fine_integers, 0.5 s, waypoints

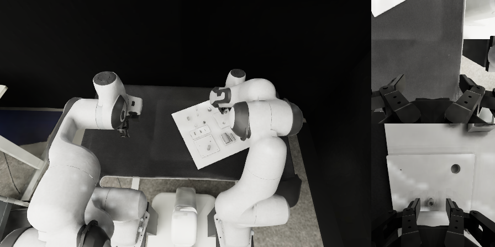R 594 -247 54, 0 0 -100, -41 91 0, 42. L 329 243 318, 1 0 -100, -100 0 -1, 85. Camera -122 -15 1177, 48 1 -88, 3 -100 1
59384,-24739,5446,6567,-30669,18,4209,32894,24270,31796,-22127,22197,-160,8495

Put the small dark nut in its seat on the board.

59811,-25092,4348,6903,-30664,37,4230,32894,24266,31795,-22127,22196,-160,8499
